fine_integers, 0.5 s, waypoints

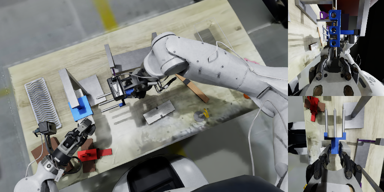R 436 -49 175, 1 57 -82, 100 -2 0, 25. L 383 110 215, 50 -86 1, 0 1 100, 7. Camera 219 -15 908, 24 -11 -96, -40 -91 0
43574,-4871,17500,-18981,-18516,-5948,2457,38334,10979,21495,15226,4132,4119,715

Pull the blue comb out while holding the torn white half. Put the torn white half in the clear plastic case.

41881,-4883,7182,-19549,-18123,-6001,0,38325,10978,21500,15228,4126,4120,0
